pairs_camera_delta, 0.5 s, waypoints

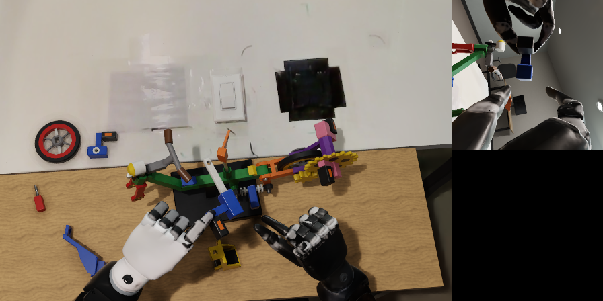R 53 112 848, -85 -53 3, 20 -37 -91, 39, tips 15 84 171, 14 138 190, 6 91 124, -8 97 116, -31 110 118. L -20 97 839, 76 -56 34, 17 -34 -93, 12, tips -11 101 161, -12 140 168, -3 110 116, 11 112 111, 35 114 109. Camera 1118, 0 -35 -94

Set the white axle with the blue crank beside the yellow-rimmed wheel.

R: position x=-40 y=-18 z=+3 rotation rx=+2.6 ry=-1.1 rz=+1.4 grip=+6 thumb thumb_x=+0 thumb_y=+0 thumb_z=+0 index index_x=+0 index_y=-1 index_z=+0 | L: position x=+0 y=+0 z=+0 grip=-12 thumb thumb_x=+0 thumb_y=+0 thumb_z=+0
